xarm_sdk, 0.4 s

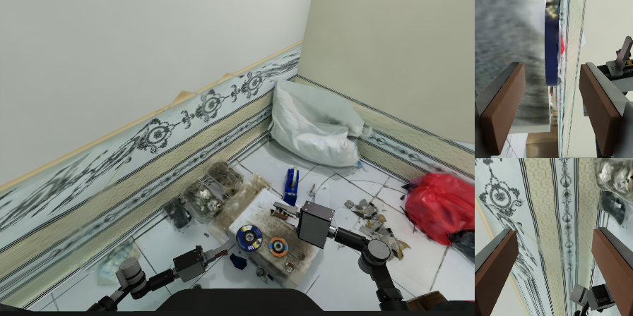R 502 -128 270, 51 85 -15, -18 -7 -98, 44. L 428 58 111, 43 -90 -1, -2 -2 100, 32. Base. Camera 134 -1 941, 67 1 -75, 0 -100 -1
right.set_servo_cartesian([501.9, -128.0, 270.3, -98.9, 6.4, -31.8])
right.set_gripper_position(502)
left.set_servo_cartesian([428.5, 57.8, 110.6, 90.4, -1.3, 25.6])
left.set_gripper_position(364)
base.move(0.0, 0.0, 0.0)

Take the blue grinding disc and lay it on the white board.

finish()
